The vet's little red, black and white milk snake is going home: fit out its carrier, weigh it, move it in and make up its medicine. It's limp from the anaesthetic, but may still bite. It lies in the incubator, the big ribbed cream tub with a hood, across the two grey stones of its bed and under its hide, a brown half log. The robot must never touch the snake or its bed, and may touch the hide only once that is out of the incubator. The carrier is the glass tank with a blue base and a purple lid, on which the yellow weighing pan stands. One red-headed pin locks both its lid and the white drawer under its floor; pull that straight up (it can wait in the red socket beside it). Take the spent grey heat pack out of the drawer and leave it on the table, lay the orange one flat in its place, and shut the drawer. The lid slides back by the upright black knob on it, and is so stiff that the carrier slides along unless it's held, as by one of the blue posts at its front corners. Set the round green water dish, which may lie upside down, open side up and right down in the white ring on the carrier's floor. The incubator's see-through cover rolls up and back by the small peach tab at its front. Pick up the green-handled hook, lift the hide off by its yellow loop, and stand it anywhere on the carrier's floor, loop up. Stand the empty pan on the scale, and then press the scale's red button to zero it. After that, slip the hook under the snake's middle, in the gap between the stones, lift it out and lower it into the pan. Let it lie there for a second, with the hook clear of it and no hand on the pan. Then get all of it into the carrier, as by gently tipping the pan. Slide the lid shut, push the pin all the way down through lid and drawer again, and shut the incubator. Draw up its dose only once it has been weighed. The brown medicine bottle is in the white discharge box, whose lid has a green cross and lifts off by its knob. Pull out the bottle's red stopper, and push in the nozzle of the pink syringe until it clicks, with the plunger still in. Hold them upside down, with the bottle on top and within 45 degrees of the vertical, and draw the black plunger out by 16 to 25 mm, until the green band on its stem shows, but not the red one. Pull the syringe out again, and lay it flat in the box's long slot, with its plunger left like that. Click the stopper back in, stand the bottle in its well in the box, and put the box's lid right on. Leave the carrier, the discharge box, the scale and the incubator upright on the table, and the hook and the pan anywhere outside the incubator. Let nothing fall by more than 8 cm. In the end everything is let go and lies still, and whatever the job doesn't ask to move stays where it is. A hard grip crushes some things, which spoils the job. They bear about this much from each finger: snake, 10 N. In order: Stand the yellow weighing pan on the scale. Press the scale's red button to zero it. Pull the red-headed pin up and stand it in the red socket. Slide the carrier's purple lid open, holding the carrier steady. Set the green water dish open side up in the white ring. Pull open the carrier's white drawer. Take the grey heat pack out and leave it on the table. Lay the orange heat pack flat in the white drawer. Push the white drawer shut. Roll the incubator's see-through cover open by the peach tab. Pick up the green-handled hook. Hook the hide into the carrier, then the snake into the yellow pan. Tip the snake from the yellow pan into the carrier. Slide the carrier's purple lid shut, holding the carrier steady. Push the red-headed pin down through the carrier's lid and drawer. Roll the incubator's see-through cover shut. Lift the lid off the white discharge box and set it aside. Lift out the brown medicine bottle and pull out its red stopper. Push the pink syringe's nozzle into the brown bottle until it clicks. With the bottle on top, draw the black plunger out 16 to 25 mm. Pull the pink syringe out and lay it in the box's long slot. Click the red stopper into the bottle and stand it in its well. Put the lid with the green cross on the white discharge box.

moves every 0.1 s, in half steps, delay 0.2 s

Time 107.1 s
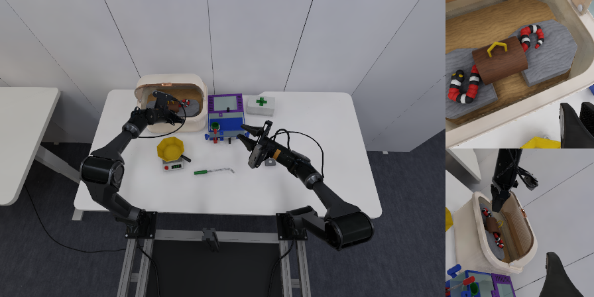C562 R508680364417500556527413541035 L442719403528579555590499456013

R497484476511492498500 L568592391487568520508
R498488484507496500500 L567594388487570520505
R499492490504496501500 L566598386484570521508
R499492490 L567602381484570521505
R499494490 L562598385482566519507
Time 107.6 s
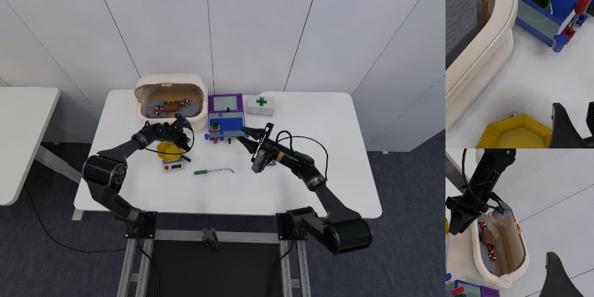C562 R508677361414497552525410537035 L454735385537586536563505422024

R498494492 L557594389482564519500
R498496492 L545576407487552516505
R499496494 L535562422489542512500
L520542444492526509500
L511528462494516506500
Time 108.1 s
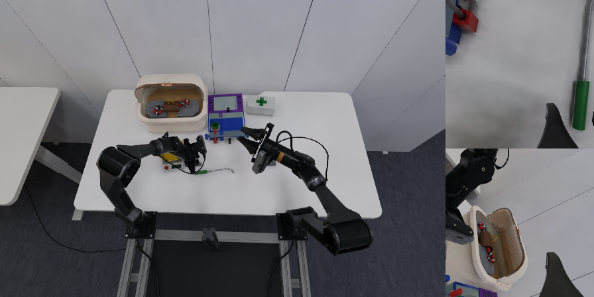C562 R508677360414497550524410535035 L465752366536592512524503403034

L505518474495508504500
L501512481495506504500
L498510484496504502500
L498508484
L498508484
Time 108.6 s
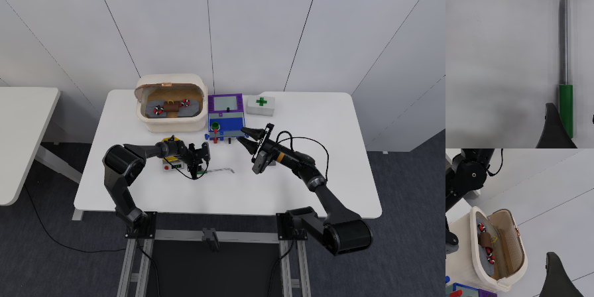C562 R507676360413496550524410536035 L468755361535594507515502401035

L497508486
L497508486
L499506490
L500504493
hold
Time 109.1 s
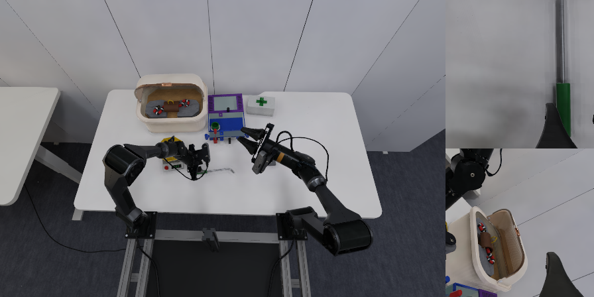C562 R507676360413496550524410536035 L467756360534594506514501401035

hold
hold
hold
L510522499
L519546501497498501500
L524554504
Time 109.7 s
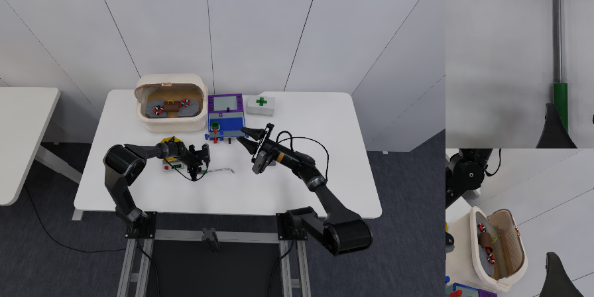C562 R507676360413496550524410536035 L468757359534594505514500401035

L523548508
L522534514
L521524516506498499500
L517510518507498497500
L512500518507500497500
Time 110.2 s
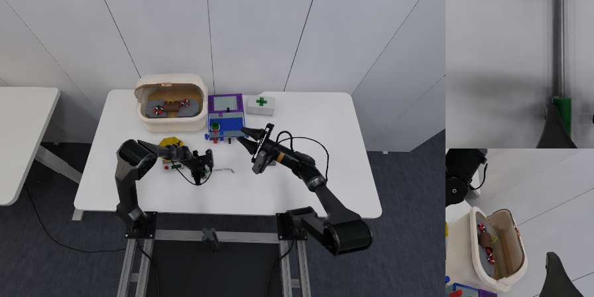C562 R507676360413496550524410536035 L470767357533594502515497401035

L509498516
L506496513
L506496513
L506496513
L505496511503498499465
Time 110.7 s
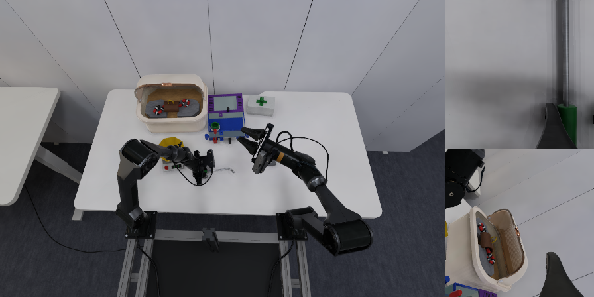C562 R507676360413496550524410536035 L471768358533594503514498401035

L504498508503500499465
L502498504500500500479
L502498501500500500486
L500498500500500500486
L500500500500500500486
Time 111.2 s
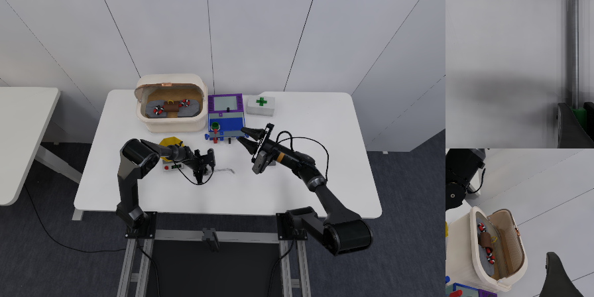C562 R507676360413496550524410536035 L472768360534594505515500401014

L501470498498498499490
L503442499499494497490
L510416507491472489490
L519404508480454479490
L528404509469436470490
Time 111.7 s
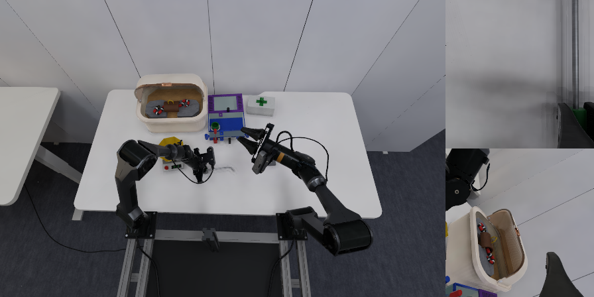C562 R507676360413496550524410536035 L473762361535594507519500402015

L529408510464428464490
L534406511459424461490
L537402510458426458490
L537394510455428456490
L537390510454430453490
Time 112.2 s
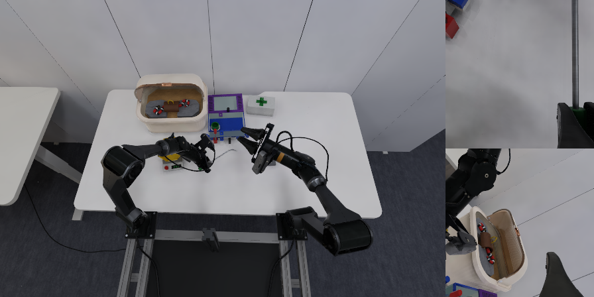C562 R507676360413496550524410536035 L478746363549587507555476420015

L537382510449434450490
L535376509449436447490
L531368508446442445490
L529360507447444443490
L524352504444450439490
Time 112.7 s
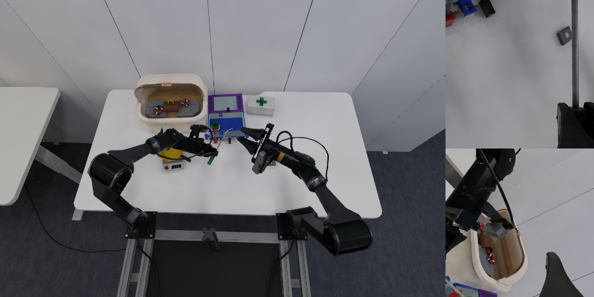C562 R507676360413496550524410536035 L486722366571569512569434471015

L521346502443454438490
L515344496444462436490
L512344493446468437490
L506368492456478447490
L501390491466486458490
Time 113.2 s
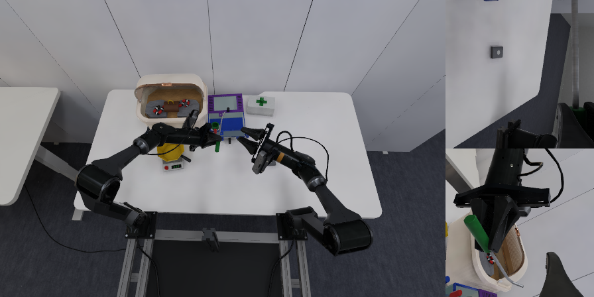C562 R507676360413496550524410536035 L490698367587546517543411517015

L498424492478492471490
L497446493487496479490
R480502487500492500500 L499464494494498487490
R462502475500482500500 L498474496498500492490
R455502470501478498500 L498480496500502493490
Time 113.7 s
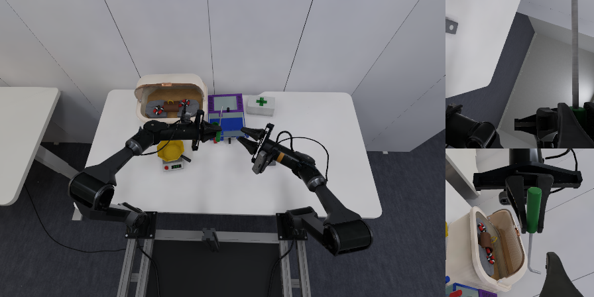C562 R507676360413496550524410536035 L491683366594530519521410538015

R457504474500480500500 L498480496502502494490
R467504481500484500500 L498480496502502494490
R476506486500488500500 L498482496
R484504494500494500500 L499484497
R489504498 L499490497
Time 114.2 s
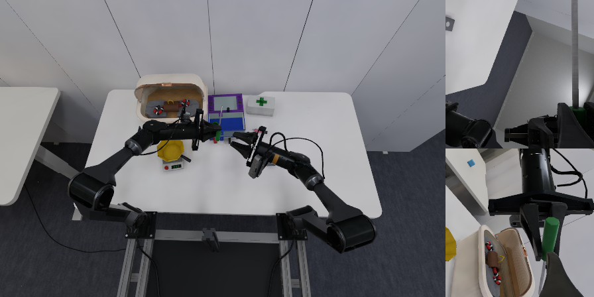C562 R500676354408496539520410538035 L491681366594528519519410539015

R494504501 L500494500
R497504505
R497504505
R497504505
R498502503
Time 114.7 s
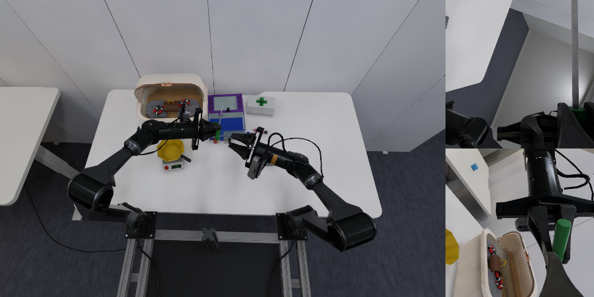C562 R499677353407496537519409538035 L491680366595526518518409539015

hold
hold
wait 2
R478496507
R456494516
R446494524
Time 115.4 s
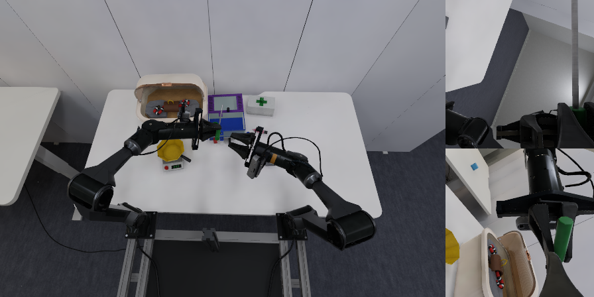C562 R498677354407496537519409538035 L491680366595526518518409539015

R450498529
R462502525
R470502521
R484504513
R493504510
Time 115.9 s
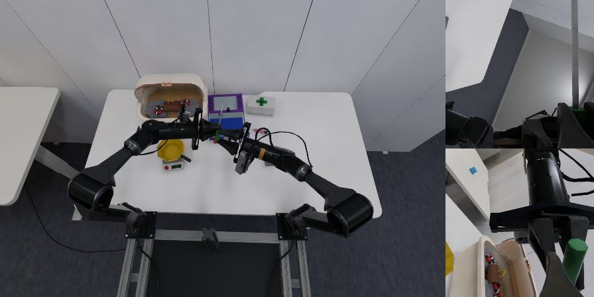C562 R488675357407496536519409538035 L491680366595526518518409539015

R499504504
R501504503
R502504504
R502504504
R502502504501502498465
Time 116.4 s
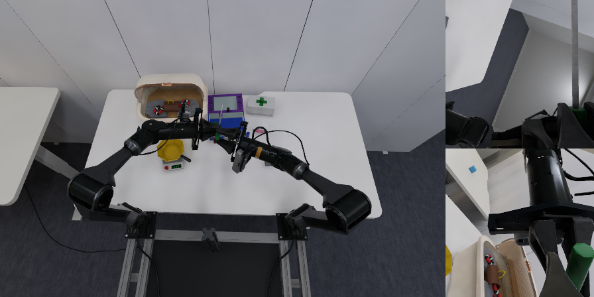C562 R487676358407496537519409538035 L491680366595526518518409539015

R501502503501502498465
R502500501501500498479
R502500501501500498486
R502500501500500500486
R500502500500500500486
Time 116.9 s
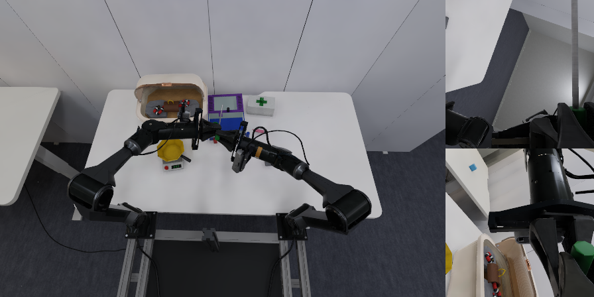C562 R487676358407496537519409538015 L491680366595526518518409538015

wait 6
L500500500500500500522
L500502500500500500522
L500500500500500500517
hold
hold
hold
hold
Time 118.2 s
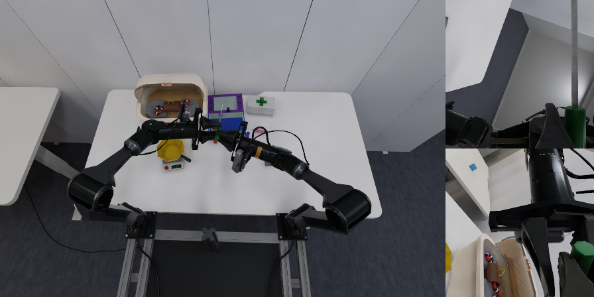C562 R487676358407497537518409537015 L491680366595526518518409538035

L479498496
L455494492501498503500
L438510495504496512500
L431532499506492521500
L421572514512486539500
L411598529518480553500
L400614542526476563500
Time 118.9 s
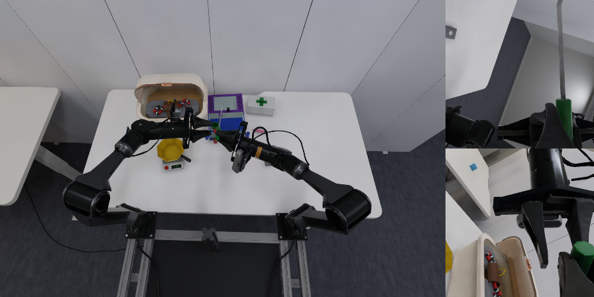C562 R487676358407497537518409537015 L481680367592530523521409535035

L392618551531472569500
L385608551536476572500
L381600548538480573500
R480506516494494501490 L380584547541486573500
R460512531488488499490 L379574544541490573500
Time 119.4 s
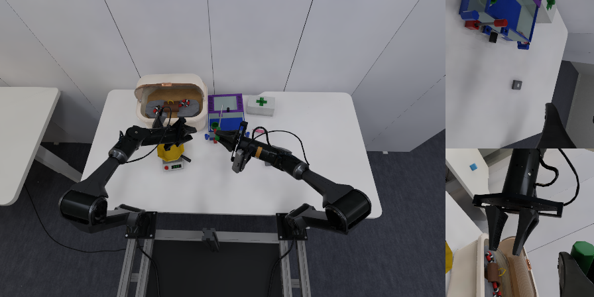C562 R487676358407497537518409537015 L462700374569559542553419525035

R427518555480480501490 L383558542543496572500
R407522568477474502490 L387548540545500573500
R393528578473470501490 L396534537546504572500
R386530581471468500490 L404524537546508572500
R383530578470466502490 L416514536546514569500
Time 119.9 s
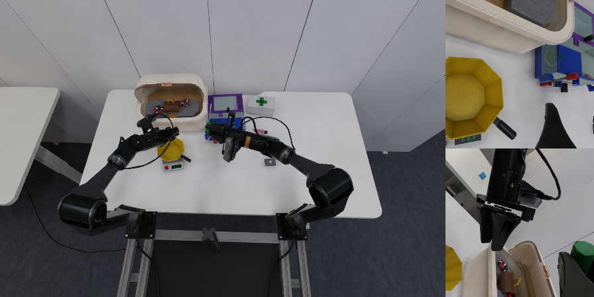C562 R475681369404501529515415551015 L440713381536570561585448509035

R383530578470464502490 L426506535547520567500
R384530577470464502490 L440504532545526566500
R386528573469466499490 L450504529543530565500
R404526561474470499490 L463508526540536563500
R420522548479476498490 L476510522539544557500
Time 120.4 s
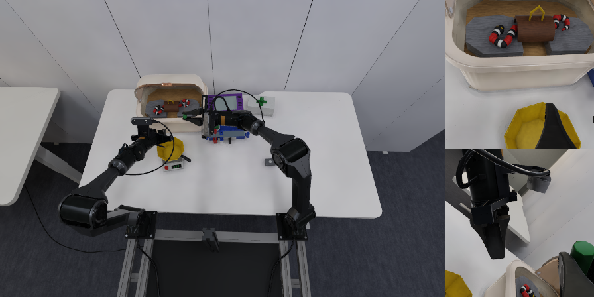C562 R449691391400503506502431573015 L424716388513560579599497487035

R450526536487484498490 L493518517535550552500
R468528529494490498490 L501524513532554550500
R485524519498494499490 L505534511529562543500
R496520517 L504540508528568538500
R502506511 L500534507528574526500
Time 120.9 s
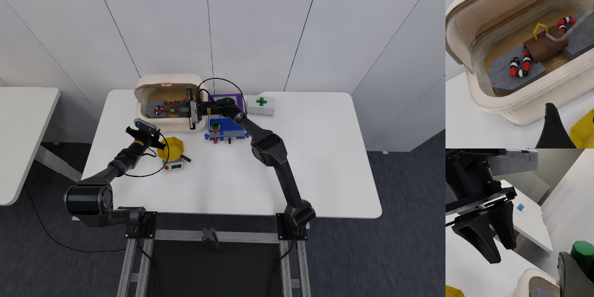C562 R438699400400504494493441580015 L417720393518547587584539462035

R504496508 L496524507531576516500
R504488505 L492504509531568508500
R503486502506500502490 L491492506528558502500
R502488501 L501490498517538499500
R502488501 L509492494509522497500
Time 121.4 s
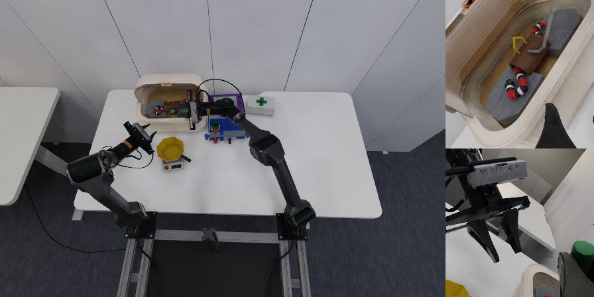C562 R438701401400504494493441581015 L412725396549536580555558440035

R503490502 L513494492503510495500
R502492501 L512496493503506495500
R502494501 L512496493502506494500
R502494501 L512496493502506494500
R500496500 L511498495501504496500
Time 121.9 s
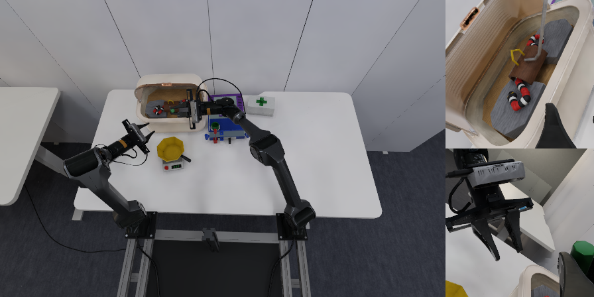C562 R438701402400503494493441580015 L413724396555533577550561438035

L507498497
L504500498
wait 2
R498498503500502500490
R496496507500504500490
R493496510500506500490
R491498513500508500490
